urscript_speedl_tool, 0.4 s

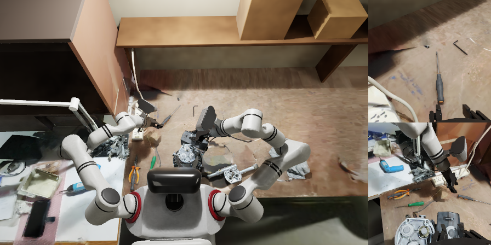R 36 893 399, -56 80 21, 34 0 94, 24. L -155 1102 569, 31 86 41, 80 0 -60, 45. Camera 1204, -1 89 46, 100 1 0

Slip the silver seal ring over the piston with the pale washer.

speedl(in_tool([-0.016, -0.034, -0.003, 0.01, -0.01, -0.02]), a=5) # right
rq_move(255) # right
speedl(in_tool([0.000, 0.000, 0.000, 0.00, 0.00, 0.00]), a=5) # left
rq_move(72) # left
